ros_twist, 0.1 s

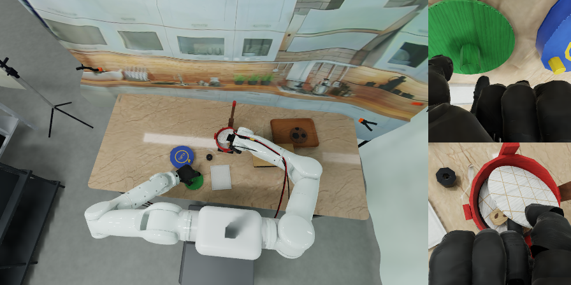R 512 -18 147, 72 49 -48, 39 28 88, 13, tips -23 -120 185, -7 -146 194, -24 -119 108, -11 -113 98, 0 -120 88. L 283 188 44, -13 -21 -97, 87 -49 -1, 37, tips -48 129 201, -37 169 196, -32 128 106, -16 126 95, -5 130 83. Camera -38 54 1332, 40 2 -92, 9 -100 1

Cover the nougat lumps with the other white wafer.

right_twist: {linear: {x: -0.067, y: -0.027, z: 0.018}, angular: {x: 0.03, y: 0.02, z: 0.01}}
right_gripper: {position: 0.016}
right_thumb: {thumb_x: 0.000, thumb_y: 0.000, thumb_z: 0.000}
right_index: {index_x: -0.003, index_y: -0.009, index_z: 0.006}
right_middle: {middle_x: 0.000, middle_y: 0.000, middle_z: 0.000}
right_ring: {ring_x: 0.000, ring_y: 0.000, ring_z: 0.000}
right_little: {little_x: 0.000, little_y: 0.000, little_z: 0.000}
left_twist: {linear: {x: -0.004, y: 0.001, z: -0.036}, angular: {x: 0.00, y: 0.00, z: 0.00}}
left_gripper: {position: 0.040}
left_thumb: {thumb_x: 0.000, thumb_y: 0.000, thumb_z: 0.000}
left_index: {index_x: 0.000, index_y: 0.000, index_z: 0.000}
left_middle: {middle_x: 0.000, middle_y: 0.000, middle_z: 0.000}
left_ring: {ring_x: 0.000, ring_y: 0.000, ring_z: 0.000}
left_little: {little_x: 0.000, little_y: 0.000, little_z: 0.000}
